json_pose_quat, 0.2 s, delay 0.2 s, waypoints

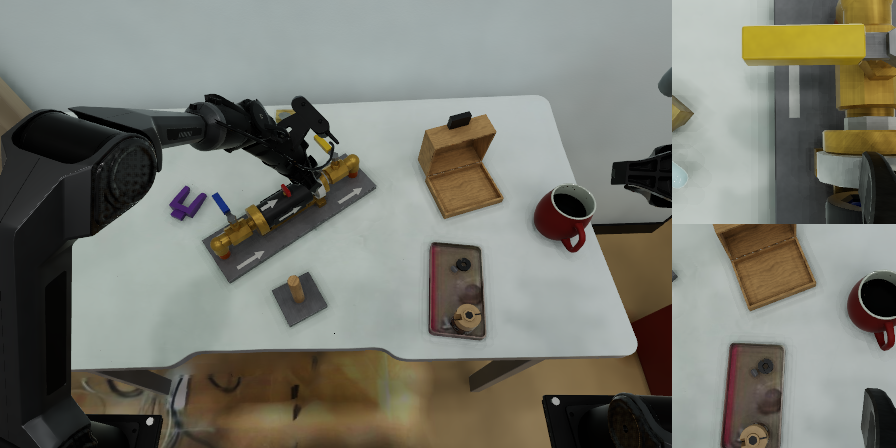R 230 -312 365, 55 -1 -83, -8 -100 -4, 12. L 450 54 103, 27 -39 -88, -82 -57 0, 16. Camera -10 0 728, 48 2 -87, -3 -100 -3
{"right": {"position": [0.230, -0.312, 0.365], "rotation": [0.009, -0.957, 0.044, -0.288], "gripper": 0.012}, "left": {"position": [0.450, 0.054, 0.103], "rotation": [0.113, 0.859, -0.449, 0.216], "gripper": 0.016}}

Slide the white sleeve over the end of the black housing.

{"right": {"rotation": [0.010, -0.956, 0.047, -0.290], "gripper": 0.011}, "left": {"position": [0.433, 0.076, 0.102], "rotation": [0.115, 0.861, -0.449, 0.211], "gripper": 0.000}}
